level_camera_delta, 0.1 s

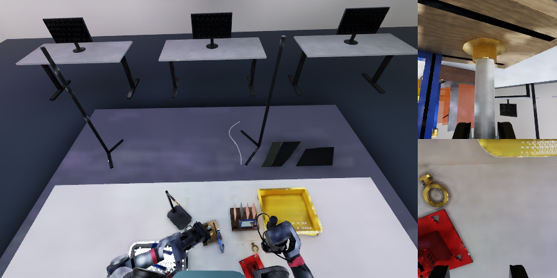R 302 1210 310, 5 100 -2, 100 -5 2, 45. L -44 1236 433, 60 60 53, -67 0 74, 18. Camera 1337, -2 73 69, 100 3 0

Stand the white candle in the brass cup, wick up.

L500504499500500500482
